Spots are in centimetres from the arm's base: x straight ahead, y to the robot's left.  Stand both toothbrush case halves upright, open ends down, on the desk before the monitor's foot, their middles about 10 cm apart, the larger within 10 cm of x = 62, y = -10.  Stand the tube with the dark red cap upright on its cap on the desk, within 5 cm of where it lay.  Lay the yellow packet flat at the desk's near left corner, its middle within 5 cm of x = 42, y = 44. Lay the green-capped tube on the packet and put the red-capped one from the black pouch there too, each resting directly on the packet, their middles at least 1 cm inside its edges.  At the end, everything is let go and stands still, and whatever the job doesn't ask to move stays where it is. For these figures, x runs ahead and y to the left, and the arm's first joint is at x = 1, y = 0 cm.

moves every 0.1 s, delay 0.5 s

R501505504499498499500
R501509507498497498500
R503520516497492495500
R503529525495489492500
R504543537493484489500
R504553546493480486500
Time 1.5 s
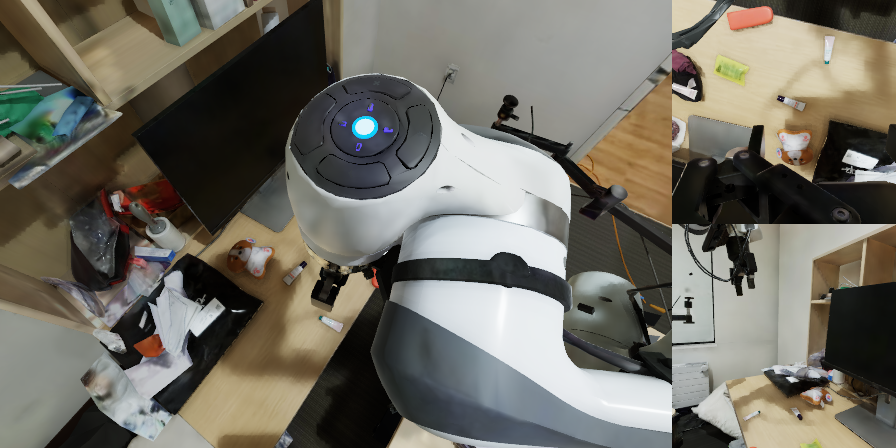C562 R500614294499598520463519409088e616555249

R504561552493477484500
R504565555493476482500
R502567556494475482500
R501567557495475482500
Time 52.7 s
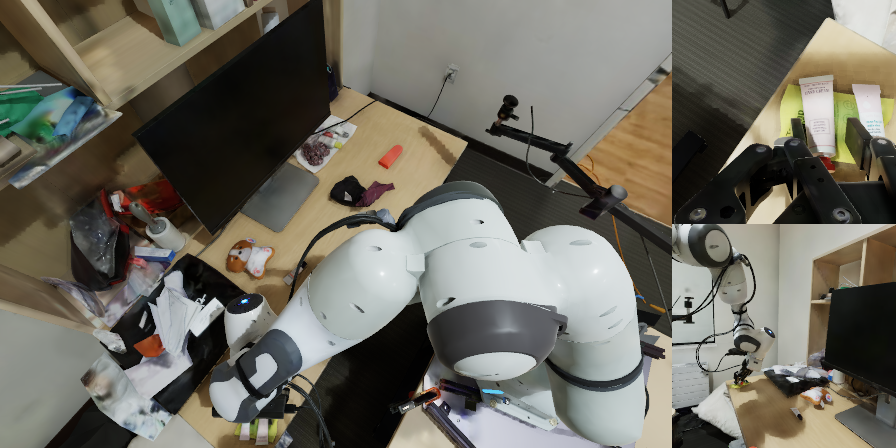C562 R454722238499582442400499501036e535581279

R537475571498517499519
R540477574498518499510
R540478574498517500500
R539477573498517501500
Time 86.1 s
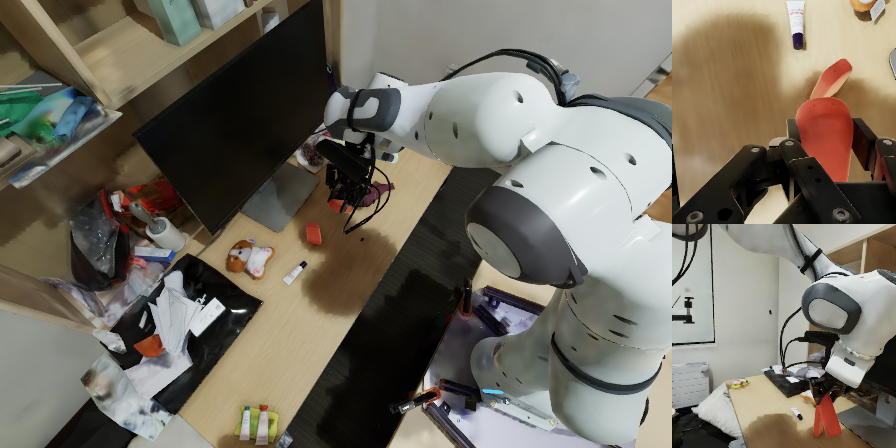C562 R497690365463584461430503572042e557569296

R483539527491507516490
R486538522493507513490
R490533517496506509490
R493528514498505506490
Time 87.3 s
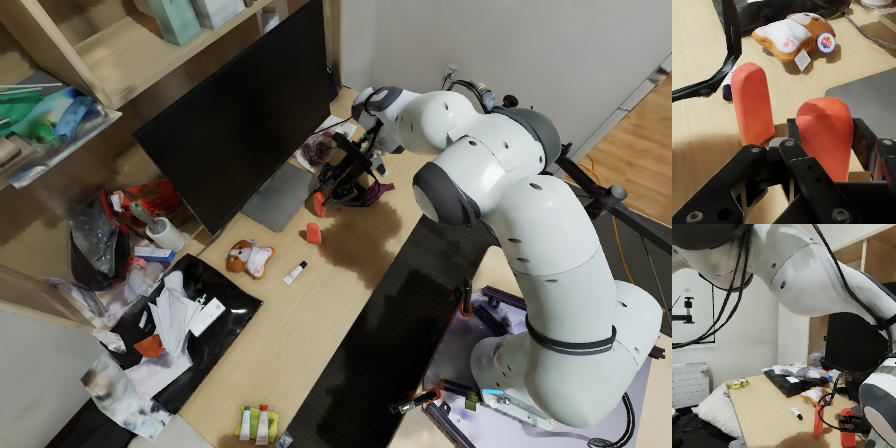C562 R485705379429545446440501580042e554598325

R499506504
R498503502
R498501502
hold
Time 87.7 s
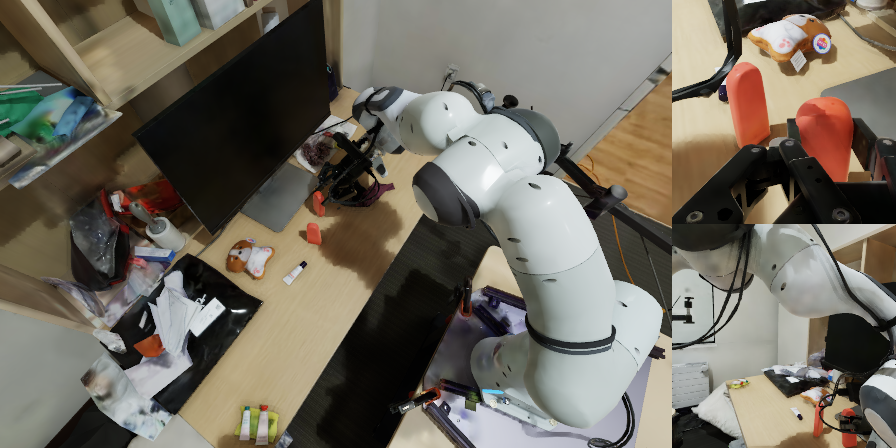C562 R485706380428545447441501581042e554599326

hold
hold
hold
R501499498
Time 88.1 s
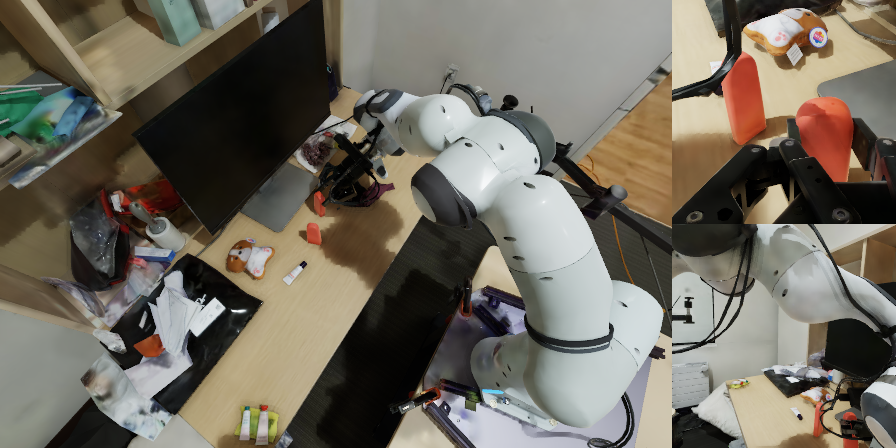C562 R485708381427544448442500581042e554600327

R501499498
R501499498
R501499498
R501499498
R501499498
R501499498
R501499498
R501499498
R501499498
R500499499495500497490
R500500500489499494490
R500502500490499495490
R499504501493498497490
R500509502495498498490
R501512502496498499490
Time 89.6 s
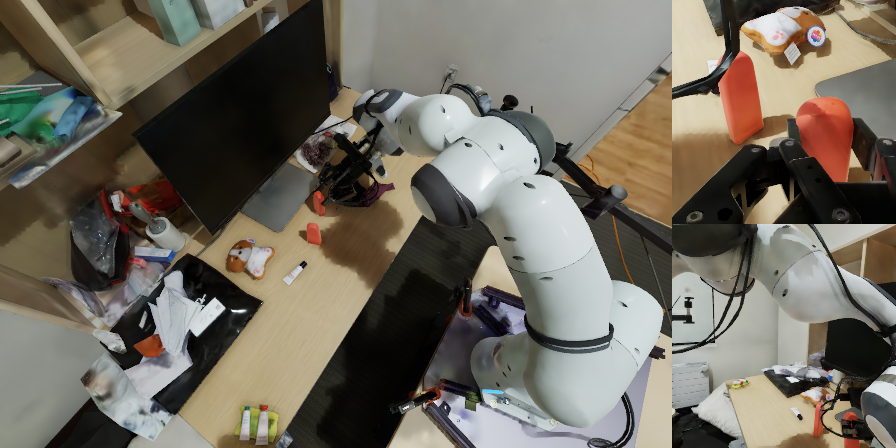C562 R484708382427545448442500582042e554600327

R501513502497497500490
R501514503498497500490
R501516503498497500490
R500500500500500500490
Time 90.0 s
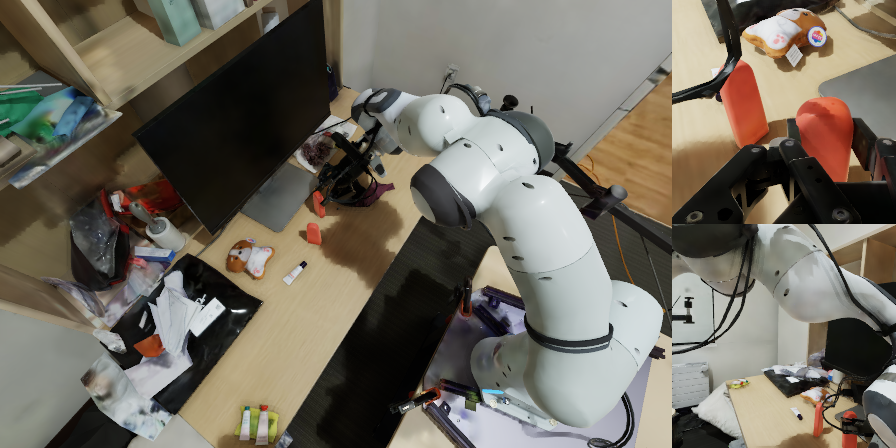C562 R484708381428545447444508582042e554601327

hold
hold
hold
R500500500500500500540
